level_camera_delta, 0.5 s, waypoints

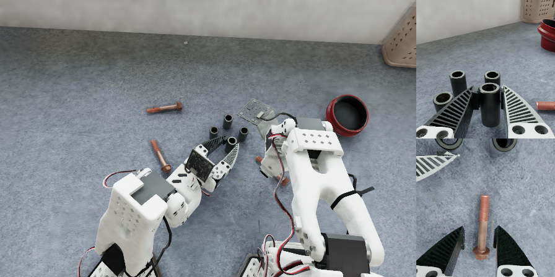R 132 410 139, 2 100 5, 71 -4 70, 19. L 55 410 165, 62 15 77, 78 -1 -63, 17. Camera 451, 2 91 40, 100 -2 0

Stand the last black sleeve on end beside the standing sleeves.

R501524502502500500499 L498510502503500500483
